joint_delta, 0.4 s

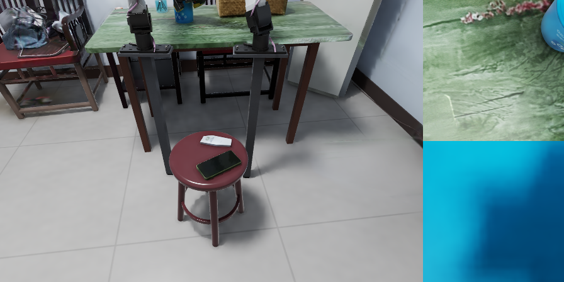R joints 41 116 77 -10 0 0, 389 112 70, 49 42 -77, 66 -75 1, 93. L joints 12 77 97 -82 7 11, 280 268 314, 47 -2 -88, -2 -100 1, 94. Camera -982 -116 427, 73 7 -68, 7 -100 -2

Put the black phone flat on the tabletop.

R504378434438483487501 L500500500500500500501
